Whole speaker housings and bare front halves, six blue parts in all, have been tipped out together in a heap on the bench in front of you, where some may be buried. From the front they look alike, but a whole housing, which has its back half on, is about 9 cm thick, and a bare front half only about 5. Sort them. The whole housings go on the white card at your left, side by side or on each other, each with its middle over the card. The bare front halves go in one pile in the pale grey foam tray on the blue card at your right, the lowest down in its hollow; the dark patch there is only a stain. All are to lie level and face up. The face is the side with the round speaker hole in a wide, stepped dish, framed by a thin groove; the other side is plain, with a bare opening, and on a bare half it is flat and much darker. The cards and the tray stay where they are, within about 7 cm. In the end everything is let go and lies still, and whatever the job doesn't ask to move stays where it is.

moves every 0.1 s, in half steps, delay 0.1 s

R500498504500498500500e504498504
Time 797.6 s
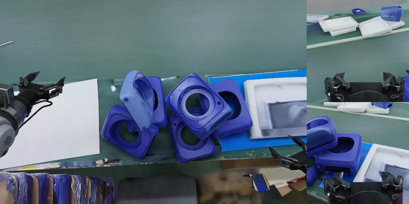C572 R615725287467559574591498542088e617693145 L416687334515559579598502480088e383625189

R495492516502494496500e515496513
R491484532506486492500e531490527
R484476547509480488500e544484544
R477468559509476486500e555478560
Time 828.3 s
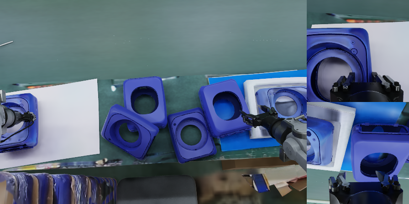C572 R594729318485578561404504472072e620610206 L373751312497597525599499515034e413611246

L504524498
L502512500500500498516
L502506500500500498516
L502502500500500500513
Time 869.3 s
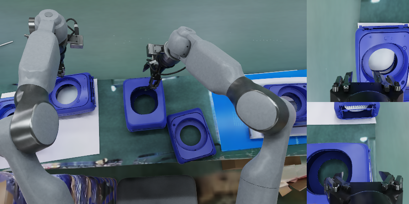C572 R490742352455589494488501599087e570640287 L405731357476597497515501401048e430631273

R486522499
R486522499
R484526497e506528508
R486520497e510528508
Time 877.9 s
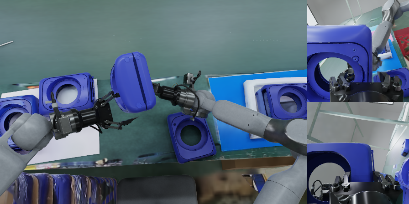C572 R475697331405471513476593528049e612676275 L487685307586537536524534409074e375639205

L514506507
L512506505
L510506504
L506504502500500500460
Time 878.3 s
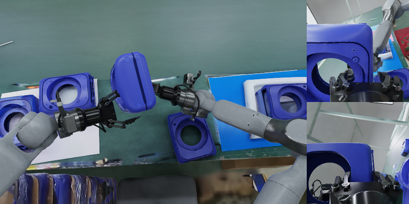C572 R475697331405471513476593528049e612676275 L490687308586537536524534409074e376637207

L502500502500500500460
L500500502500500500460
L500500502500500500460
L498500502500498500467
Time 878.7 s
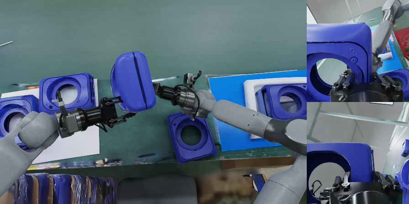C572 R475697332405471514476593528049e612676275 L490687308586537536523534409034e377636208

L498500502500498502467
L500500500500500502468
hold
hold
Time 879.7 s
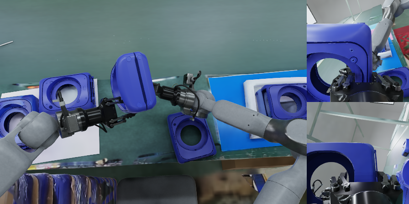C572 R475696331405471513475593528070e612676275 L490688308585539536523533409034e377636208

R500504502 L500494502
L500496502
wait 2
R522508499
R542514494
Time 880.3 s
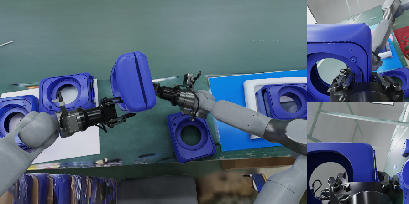C572 R475696331405470513475592529073e613676274 L490687308585538536523534409034e377636208

R562522495
R564522491
R565522489502498496500 L484512493498498508490
R565522485504496494500 L467526485493498516490
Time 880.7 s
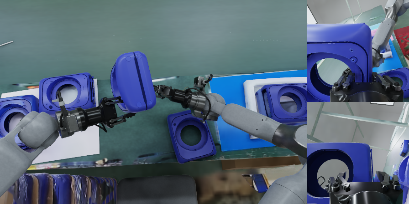C572 R487700329405471513476593529073e618676269 L489688308585539536523534409034e377636207

R559522481515492487513 L457534476491498522490
R551524474525488481513e515464485 L451536476489498526490
R547518474529486481509e511462488 L451536474489498526490
R545520474527486479500 L449536478491496526490
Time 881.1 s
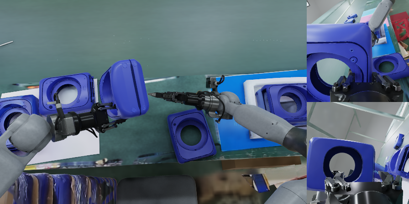C572 R498705323402480502482590539085e623672265 L480695304577554534520530407034e376636202

R547520474527488477500 L449538476489496526490
R547520474529486479500 L449538474489498528490
R545518472527486479500 L447540474489498528490
R545520474527486479500 L447540476489498526490
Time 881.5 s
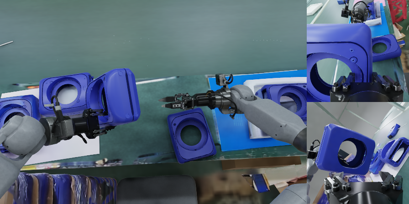C572 R507711316401497488491583555086e626667261 L469703299564570531517526405034e378632198

R545518472527484479500 L447540474489496526490
R543520472527486479500 L447540474489496528490
R545518472529486479500 L449540474489498528490e528454497
R545518468527484481500 L447540474487498527490
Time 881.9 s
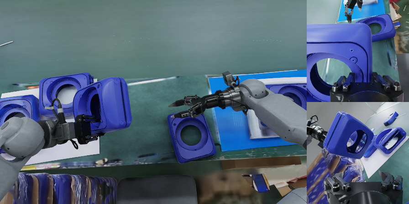C572 R516716310404516478496572570086e628662257 L459710294550583526515522404034e382626196

R543516470527484481500 L445542472487496527490
R543518470527486479500 L445542472487496527490
R541516468529486479500 L445544470487496527490
R541516468529484481500 L445542472487496527490
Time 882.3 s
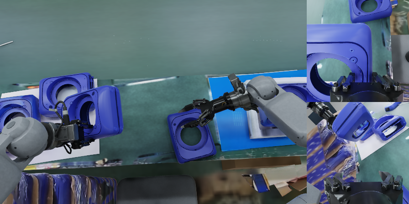C572 R525721303411536472497557582086e632658251 L448718290532592520514517402034e388617197

R541518468527484481500 L445542472487498527490
R541518468527484479500 L445544472487498527490
R540518466527484479500 L445544470487496527490e549454532
R540516466527484481500 L445542470487496527490e554450536
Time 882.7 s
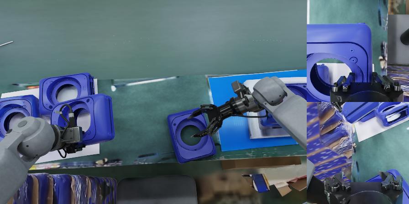C572 R534726296421555472495540592086e635656243 L437726285514598513513511402034e394611202

R540518466527484481500 L443542469487496527490
R540518466527484481500 L443544469487496527490
R540516466527484479500 L443542467487498527490e558464555
R540516466527484479500 L445540470487498527490e569462561
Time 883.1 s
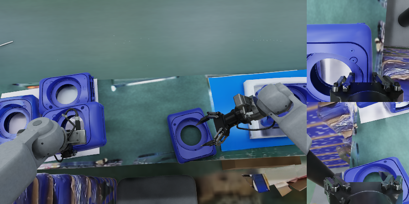C572 R544731290435572476489522597086e639656234 L426734280495600506514506401034e403603210

R519508477516490491500 L463526476489498518490
R515508479512492493500 L471528481491498514490
R525512481517490487500 L471530485493498514490e542488548
R523508479515490489500 L473530483493498514490e554484550
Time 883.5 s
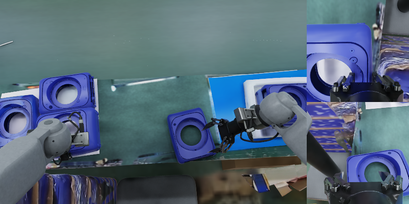C572 R549734285444581481482510598086e642659226 L419740277483599500515502401034e411599219

R513504487510494494500 L477520483494498510490
R510506490508496494500 L485520487496500506490
R512506491508496494500 L490520494e531496529
R511504488508496494500 L492518494e539492532
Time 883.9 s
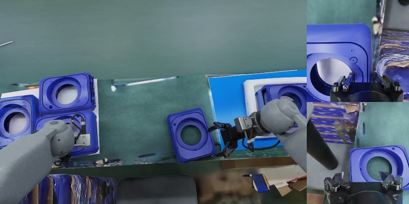C572 R553736283450585485478504598086e644662221 L417744276479598498515501401034e418598226

R508502492506496496500 L488514489496498506490
R504502494504496496500 L490514492
R506502496504498496500 L492512496
R506502494504498498500 L494510498e523498517
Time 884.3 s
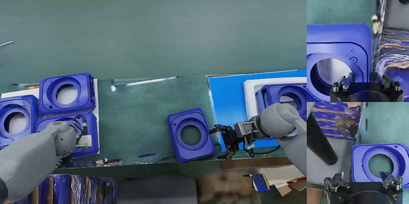C572 R555737281453587487476501597086e644664219 L416748275478597496516500401034e422597231

R506500496506498498500 L494510496e527496517
R506500496506498496500 L488508493
L490506494
L494502496
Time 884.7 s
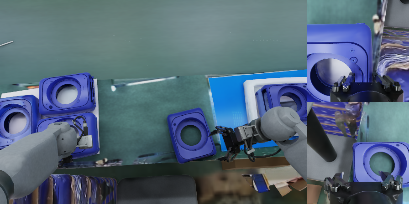C572 R556737280455589489474499597086e645666216 L416749275478597497516500401034e425597233

L494500496
L494500498
L494500498
L496500498
L496500498
hold
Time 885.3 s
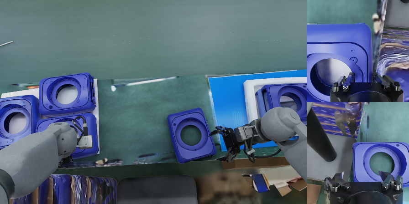C572 R556737280455589490474498597086e645667216 L415749275477597496516500401034e425598233

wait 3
L496510506502502500490
L491522512504502498490
L494528508
L498526502
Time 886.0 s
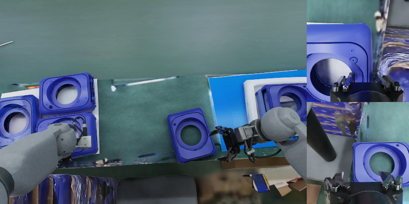C572 R556737280455589490475498597086e645667216 L414752276477597498515501401034e424599235

L502520502
L502516502e507506516
L502508504502500498516e510500510
L500502500500500498516
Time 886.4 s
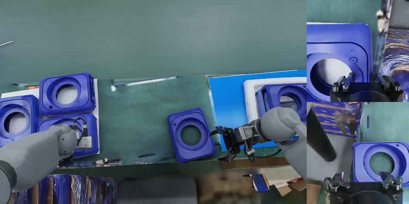C572 R556737280455589490475498597086e645667216 L414756276478597498515501401034e423601239

L500502500500500500513
hold
hold
L504502498
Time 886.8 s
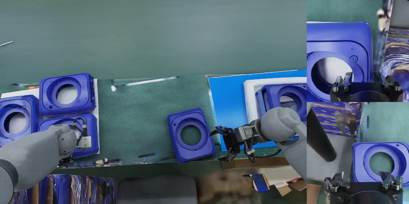C572 R556737280455589490475498597086e645667216 L413756276477597498515502401048e424600238

hold
L510470498
L516440499
L514412509
L512400507
L508408508e508470414
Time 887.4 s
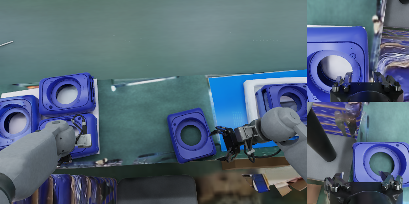C572 R556737280455589490475498597086e645667216 L416743275478597497515500401048e428595229

L504424508e495482428
L504460508
L500486508
hold
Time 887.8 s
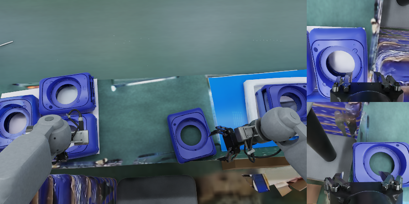C572 R556737280455589490475498597086e645666216 L417732276478597498515501401048e429591217

hold
R486528497
R474554495
R477556487
R475554487
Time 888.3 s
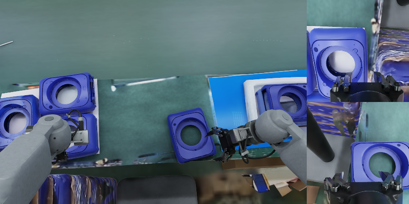C572 R553743280455589491475497597086e644665218 L417732276478597498515502401048e429591217

R472556489
R475552485
R484530489
R488524491
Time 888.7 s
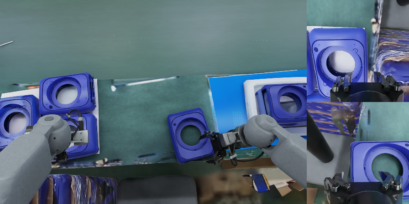C572 R548753279455589491475498597086e643662224 L417731276478597498515502401048e429591217

R486526495
R486528491
R488522491
R490518492
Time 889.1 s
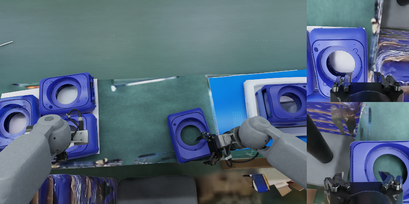C572 R546758278455589491475498597086e642661227 L417731276478597498515502401048e429591217

R492514494
R492512496
R492512496
R494512496
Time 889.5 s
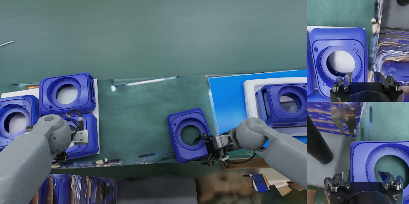C572 R545760278455589490475498597086e642661229 L417731276478597498515502401048e429591217

R494512496
R494510496
R498506496500500502460
R498502498500500502460
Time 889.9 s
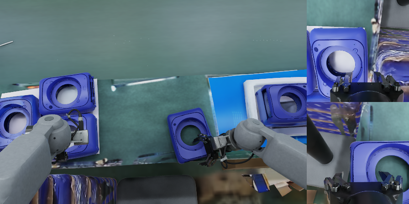C572 R544762278455589490475498597081e641660230 L417731276478597498515502401048e429591217

R500502498500500500460
R500502498500500500460
R500502498500500500460
R500502498500500500460
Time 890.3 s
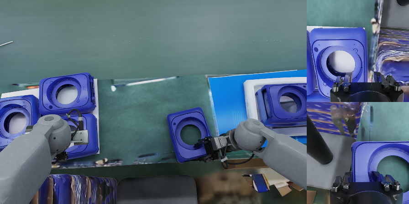C572 R544762277455589490475498597047e641661230 L417731276478597498515502401048e429591217

R500502500500500500460
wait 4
R500482500
R500462500
R498424502
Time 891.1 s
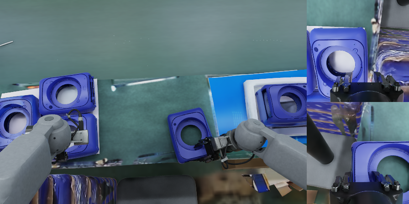C572 R544760277455589490475498597047e642661229 L417731276478597498515502401048e429591217

R496400504
R496386510
R498382510502500502490
R511384521496508506490
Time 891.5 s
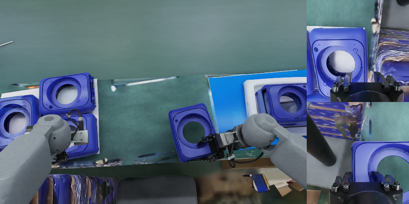C572 R544741276455589489475499597047e643661223 L417731276478597498515502401048e429591217

R525388531490516508490
R538406546484526509490
R542422550481528511490
R546442550481530511490
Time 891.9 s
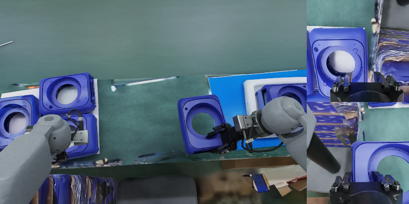C572 R549721281449585485486509599047e643660221 L417731276478597498515502401048e429591217

R546450548482530509490
R548458546484530507490e500488494
R548460546488532505490e500486492
R550466544490534502490
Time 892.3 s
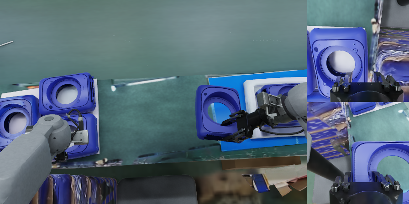C572 R559712290442580486507522597047e643659220 L417731276478597498515502401048e429591217

R550470546490534500490
R552476546492536498490
R554478544494538496490
R558480545496538494490
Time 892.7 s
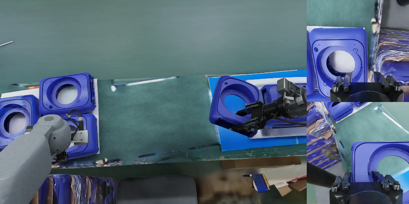C572 R569708299440580495532529590047e643654217 L417731276478597498515502401048e429591217

R564484543498538492490
R560486543498538492490e463404476
R562488541498538490490e457402482
R564492539501538488490
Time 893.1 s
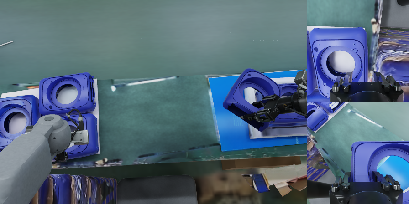C572 R581706308445583510557529577047e637634212 L417731276478597498515502401048e429591217

R562494537500536490490
R563494533502536490490e454430490
R565496533505536488490e450430490
R565498531505536486490
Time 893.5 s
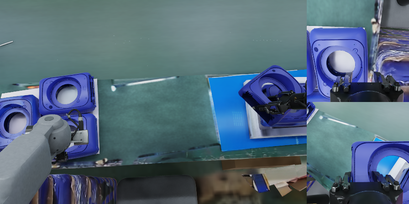C572 R594705315456587524577523559047e628620209 L417731276478597498515502401048e429591217

R563502529505534486490
R561500529505534486490e460454500
R561500529505534486490e454452506
R563506529505534484490
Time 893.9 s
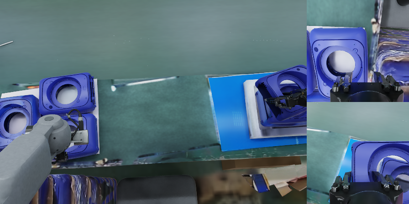C572 R607706322473589536592513537047e621611209 L417731276478597498515502401048e429591217

R561510527505534486490
R551522524505530488490e459464528
R545534522504526490490e448460544
R528526507500514492490
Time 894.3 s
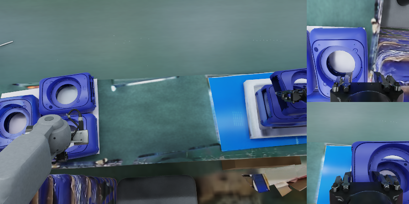C572 R619710328491589544599503514047e615605212 L417731276478597498515502401048e429591217

R514530503500506496490
R510532510502506498490e470484537
R508536506502506500490e462480546
R508524500
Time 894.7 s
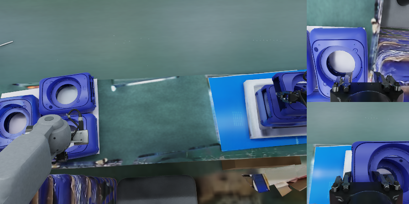C572 R623717329496589545600500508047e610602219 L417731276478597498515502401048e429591217

R504518502
R500516504e483494523
R500516504500502500490e477490525
R500512502
